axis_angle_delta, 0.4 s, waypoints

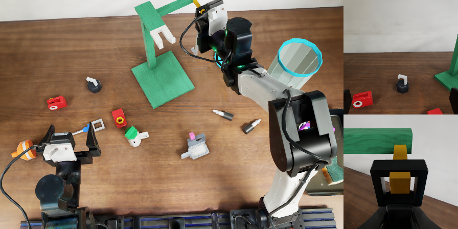R 553 -92 215, 88 42 -22, 44 -90 1, 18. L 242 258 203, 100 4 -6, 4 -100 -2, 94. Camera -1 5 890, 36 0 -93, -4 -100 -1

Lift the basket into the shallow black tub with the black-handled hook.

right position: -1.4 -0.2 -0.2; rotation: -0.02 0.20 -0.98 3.6; gripper: 0.0
